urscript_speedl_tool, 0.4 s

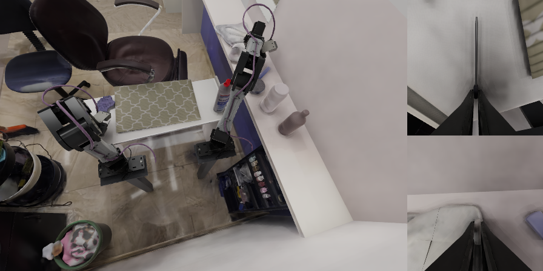R 421 716 817, 63 68 37, 31 22 -93, 9. L -415 875 356, 0 100 0, 97 0 -25, 5. Camera 888, 11 91 39, 99 -12 0

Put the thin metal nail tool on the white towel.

speedl(in_tool([0.048, -0.043, -0.055, 0.25, 0.39, -0.03]), a=5) # right
rq_move(255) # right
speedl(in_tool([0.001, 0.000, -0.076, 0.00, 0.00, 0.00]), a=5) # left
rq_move(255) # left
